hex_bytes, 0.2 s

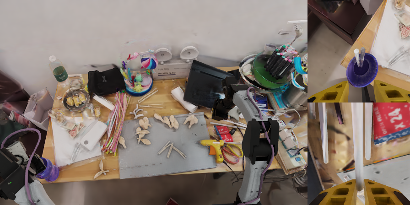R 297 1001 501, -24 97 3, -21 -3 -98, 7. L -456 841 220, -34 83 44, 78 -1 62, 29. Camera 1061, 0 87 50, 100 0 0

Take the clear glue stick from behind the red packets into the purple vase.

7958037407F67287FDFFF7ED8797587A580186CAE7
